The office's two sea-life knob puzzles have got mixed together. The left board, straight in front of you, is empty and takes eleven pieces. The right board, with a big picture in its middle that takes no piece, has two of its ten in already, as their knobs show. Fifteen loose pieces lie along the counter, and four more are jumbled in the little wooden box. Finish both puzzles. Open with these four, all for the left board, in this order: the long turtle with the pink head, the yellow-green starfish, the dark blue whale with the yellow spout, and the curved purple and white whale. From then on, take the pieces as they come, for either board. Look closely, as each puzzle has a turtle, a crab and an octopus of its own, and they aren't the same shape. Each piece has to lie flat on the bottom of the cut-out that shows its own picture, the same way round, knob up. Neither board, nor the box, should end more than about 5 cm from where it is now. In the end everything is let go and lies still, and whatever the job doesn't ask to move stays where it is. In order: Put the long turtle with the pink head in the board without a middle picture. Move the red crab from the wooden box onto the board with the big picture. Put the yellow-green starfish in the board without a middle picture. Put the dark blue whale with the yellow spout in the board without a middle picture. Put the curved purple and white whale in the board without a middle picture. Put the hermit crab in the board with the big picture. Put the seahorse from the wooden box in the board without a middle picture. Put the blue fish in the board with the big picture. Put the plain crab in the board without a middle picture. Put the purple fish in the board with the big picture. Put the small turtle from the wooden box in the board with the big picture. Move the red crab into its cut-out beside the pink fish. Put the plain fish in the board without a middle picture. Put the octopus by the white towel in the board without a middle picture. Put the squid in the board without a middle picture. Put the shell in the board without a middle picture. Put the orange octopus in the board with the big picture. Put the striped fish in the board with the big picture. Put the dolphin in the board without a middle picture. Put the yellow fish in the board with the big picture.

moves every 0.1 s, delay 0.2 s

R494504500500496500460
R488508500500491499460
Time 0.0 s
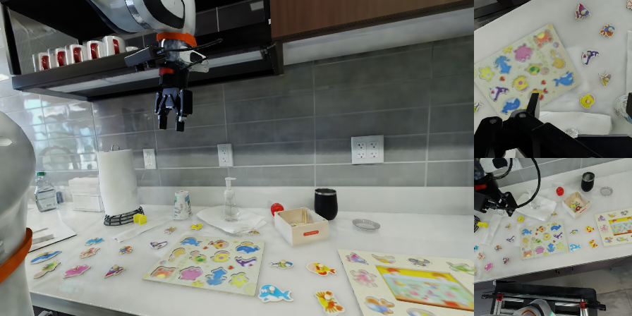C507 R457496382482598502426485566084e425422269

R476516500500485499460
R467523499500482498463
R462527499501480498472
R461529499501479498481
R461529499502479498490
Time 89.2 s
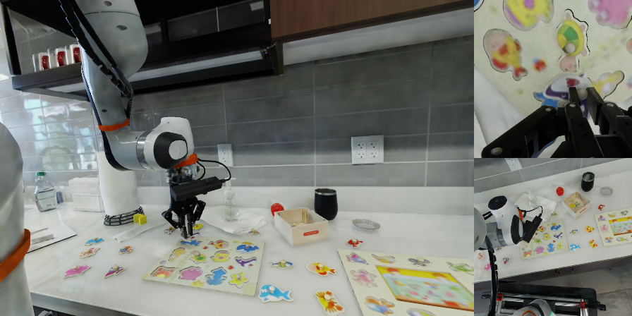C507 R461573390499600507422504437011e442423311

R539499486504499501490
R540499486504499501490
R540499486504500501490
R540499487504500501490
R540500487504499501490
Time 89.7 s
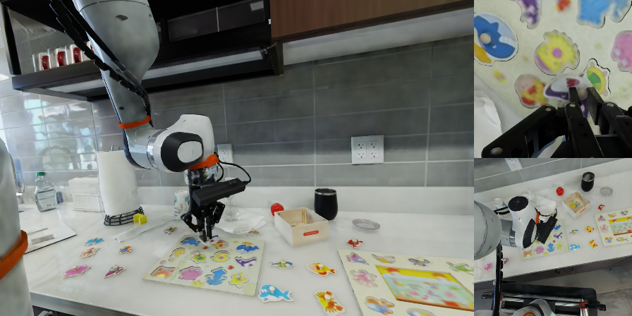C507 R476573384498599511421506438011e444423308

R540502487504499501490
R540503489504499501490
R528503495503499501490
R525507498503499501490
R523511501503499501490
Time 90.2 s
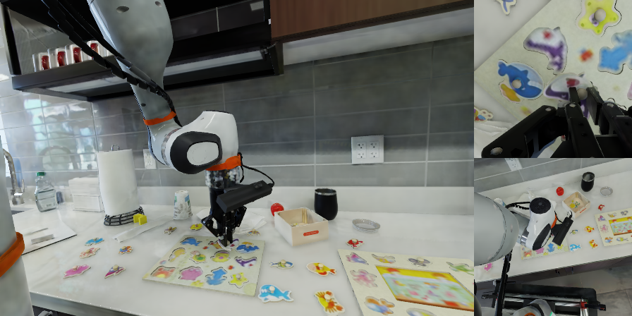C507 R492573376498599515420507440011e447423307

R523513502503499501490
R520514503
R516516506
R512518508
R509518509
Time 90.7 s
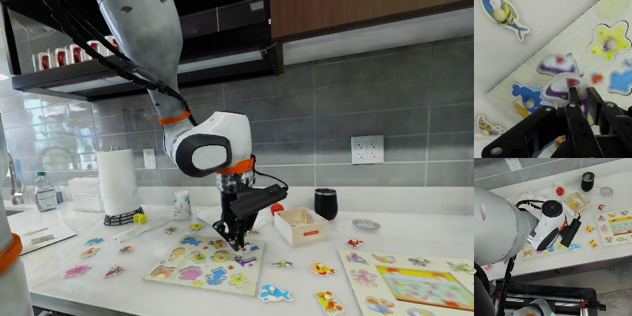C507 R498574373498598518420509441011e450424307

R508518509502498501490
R508517509
R507517509
R505517510
R504515511
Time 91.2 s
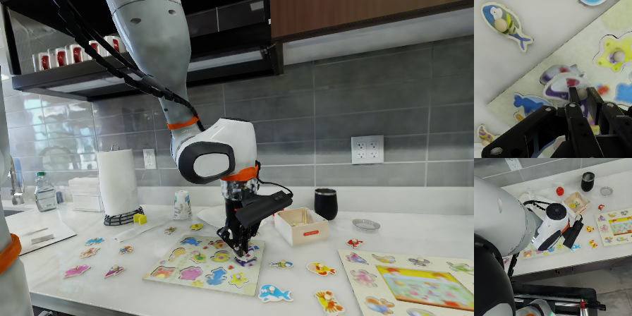C507 R501578372498598518420509441011e453425310

R503512511
R503509511
R503507511
R502507511
R502507510
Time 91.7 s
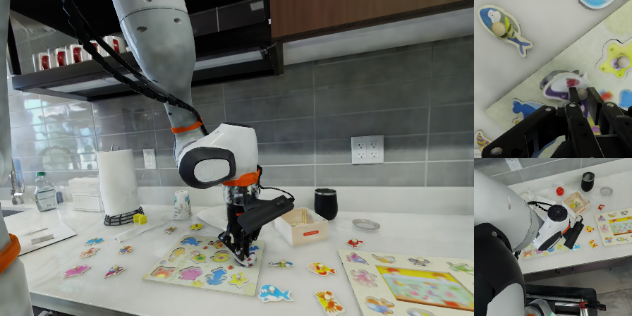C507 R501580372498598518420509441011e456427312

R502507509
R502505506
R502503503
hold
hold
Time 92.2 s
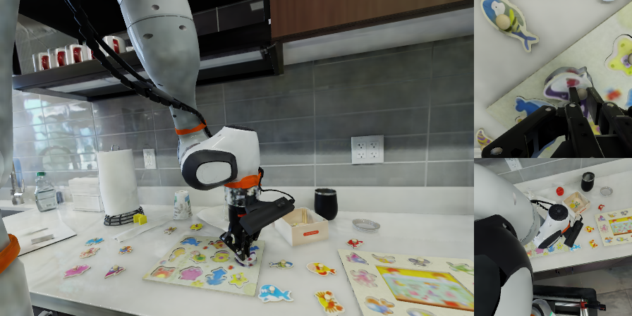C507 R502582374497598519420509440011e458428314

R499498499
R499498499
R499498499
R499498499
R499498499
R499498499
R499498499
R499498499
R499500498
R499503498
R499504498
R499506498
R499506497
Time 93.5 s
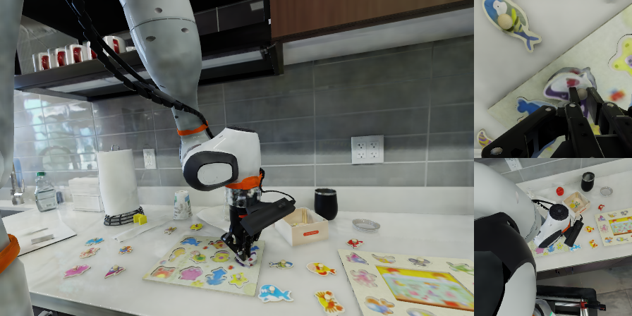C507 R502582375497598520420509440011e458428315

R500507495
R500506495
R500506494
R500506494
R500506495
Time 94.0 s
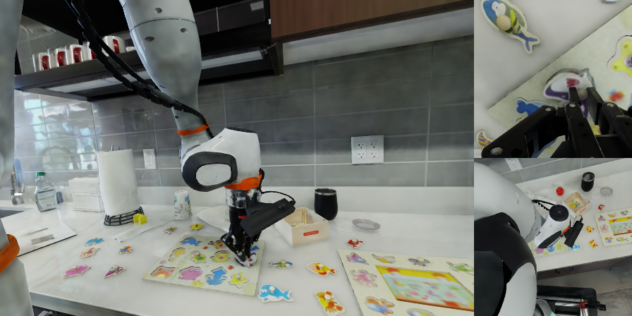C507 R502582374497598520420510440011e458428315

R500505496500500500514
R499505497500500500507
R499505497500500500507
R499505497
R499505498
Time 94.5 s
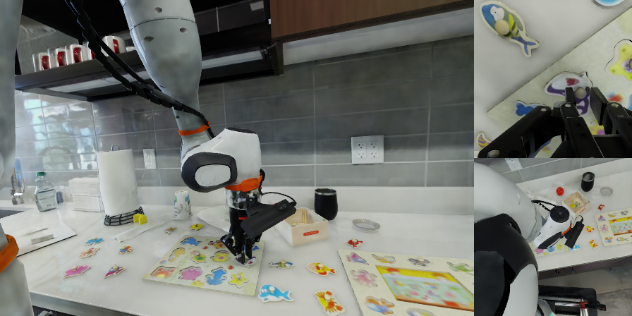C507 R502583373497598520420510441018e459428314

R500504498
R500504499
R500502500
hold
hold
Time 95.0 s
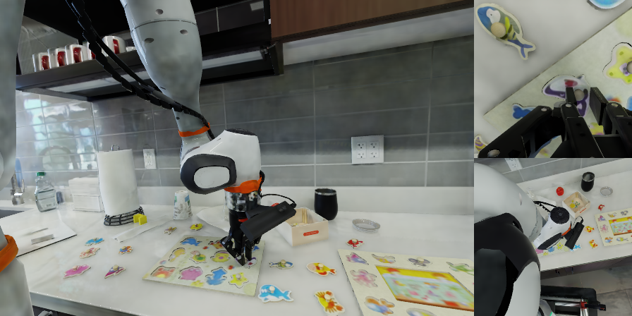C507 R502584373497598520420510441018e459428315

R500499501500500500512
R500499501500500500512
R501499501500500500509
hold
hold
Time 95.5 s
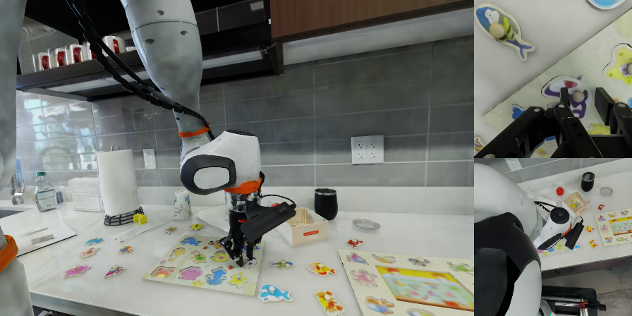C507 R502584373497598520420510441030e459429315

hold
hold
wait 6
R499497500499500500507
R499495500499500500507
R498489500500501501506
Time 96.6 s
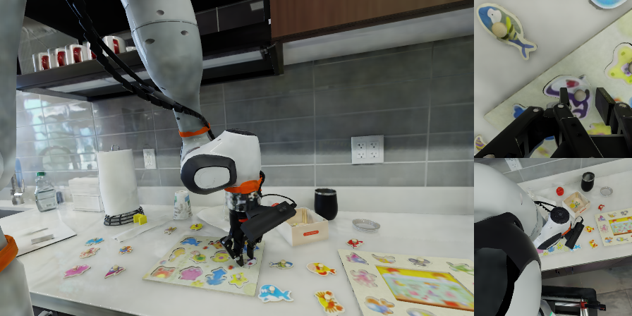C507 R502584373497598520420510440030e459429315

R497483500
R499477509499501501500
R499473517498501501500
R500476528496501501500
R501482534496501501500
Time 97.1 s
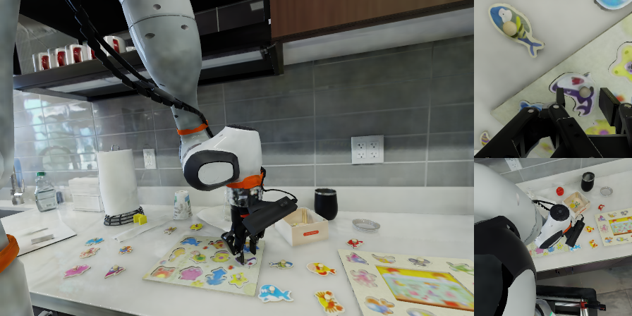C507 R504581374498598519421510440037e458428314

R503489537495501501500
R505495538494501501500
R507501539494502502500
R508505540493502502500
R509507541493502501500
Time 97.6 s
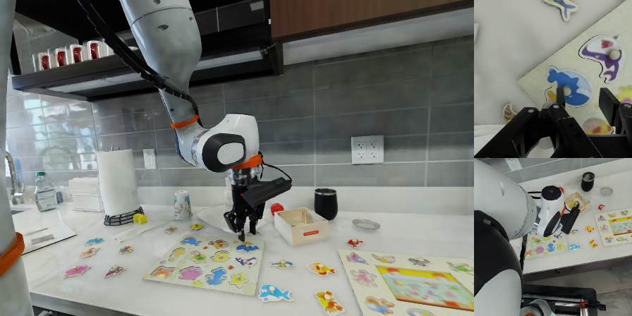C507 R505574387500599515422509439037e456428315

R509508542493501501500
R509509542493501501500
R509510542493501501500
R510512542493501500500
R510514539493501500500
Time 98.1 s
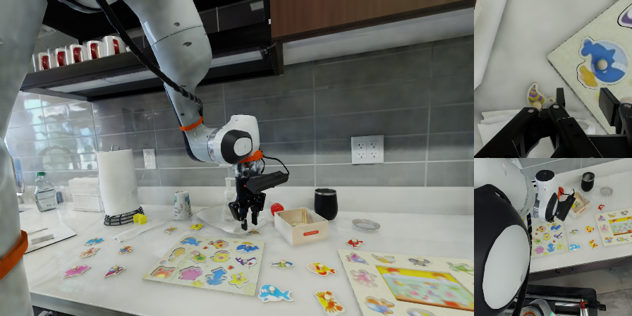C507 R508573402500600508422505438037e459432324

R508513530494501501500
R506517522495502501500
R505519516495502501500
R504520512496502500500
R502518510496501500500
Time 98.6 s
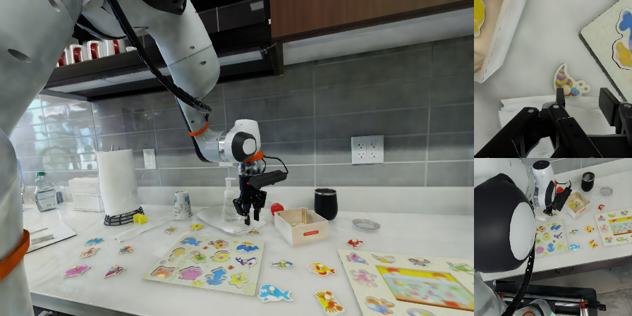C507 R510576413500600504422502438037e461439332

R501516507497501501500
R500515504
R499514502
R499513501
R499512500
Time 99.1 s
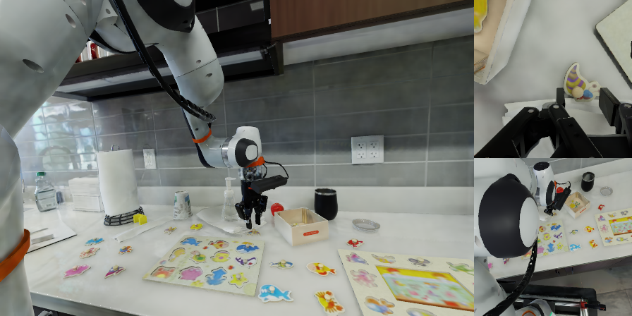C507 R511582417501600501422501438037e463443337

R499511501
R499509501
R499507501
R499505501
R499504501
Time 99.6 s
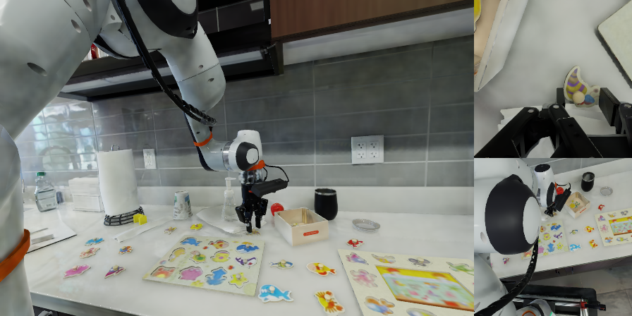C507 R511584416500600500422500438037e464445338

R499504501
R499504501
R499504501
R499503501
R499502501
hold
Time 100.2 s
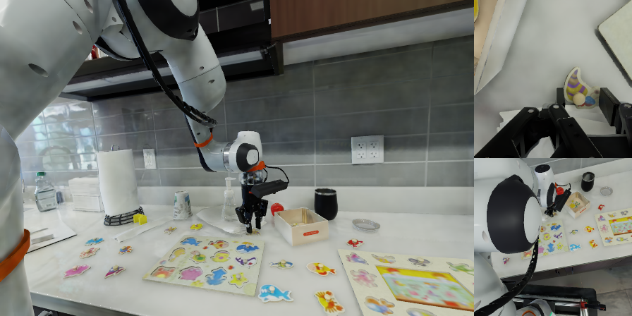C507 R511585416500600500421500438037e464445339

hold
hold
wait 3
R499499500500500500463
R499499500500500500463
R499499500500500500466
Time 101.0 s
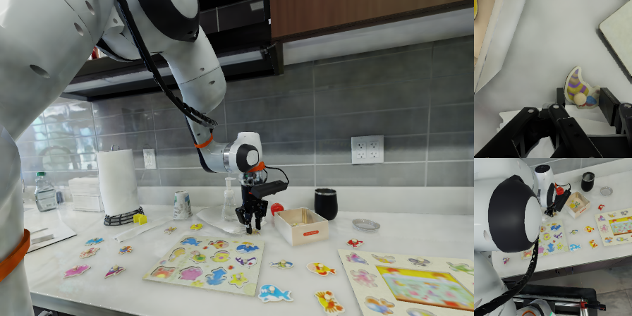C507 R511586417500600500421500439036e464446339

R500499500500500500474
R500499500500500500483
R500500499500500500488
R502498497500500500488
R503497494500500500488
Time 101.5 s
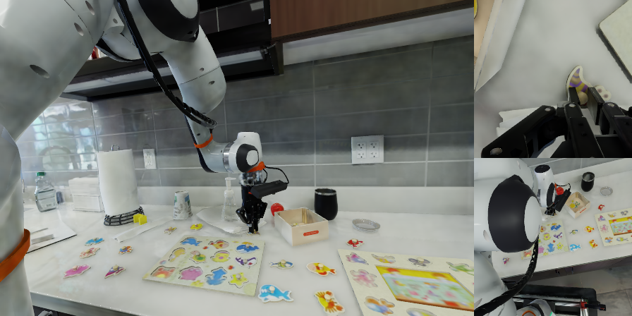C507 R511586417500600500421500439012e464446339

R503490494
R504482494
R503470494499506500490
R502461493499511500490
R502457492498518501490
R502457492498523501490
R503460491498526502490
R505463491498527502490
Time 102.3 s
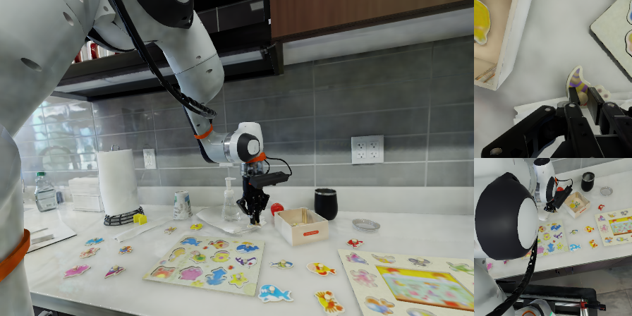C507 R513576417500600500414500449012e463442336

R508467489498527503490
R512470487498528503490
R516476485499528503490
R518480484499528503490
R520485483499528503490
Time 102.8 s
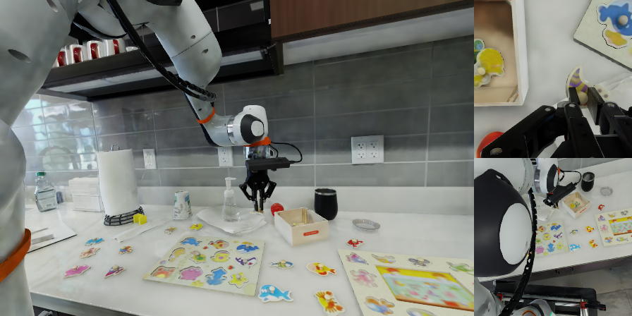C507 R518564414499600497402499481012e460438331

R521488483500528504490
R522491484500528504490
R523493484500528504490
R524495483500528504490
R525497484500528504490
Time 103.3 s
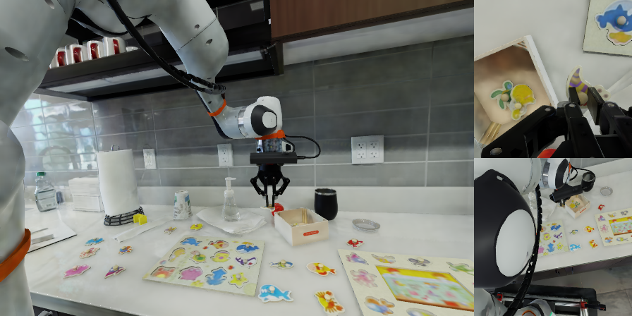C507 R527560408497600497401497517012e461437330

R526500484500528504490
R526501485501528504490
R527503485501528504490
R527503485501528504490
R528502486501528504490
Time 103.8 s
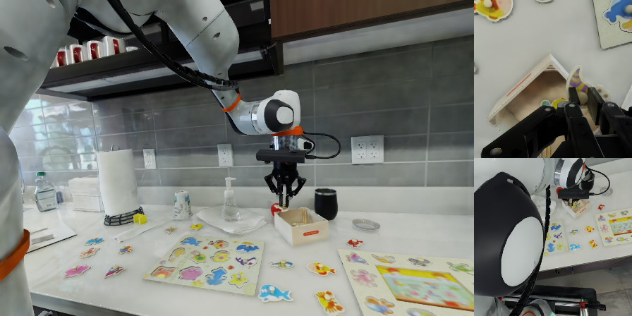C507 R537558401494600500414495551012e464437328

R528502486501528504490
R528502486501528504490
R528502486501528504490
R528502486501528504490
R528502486501528504490
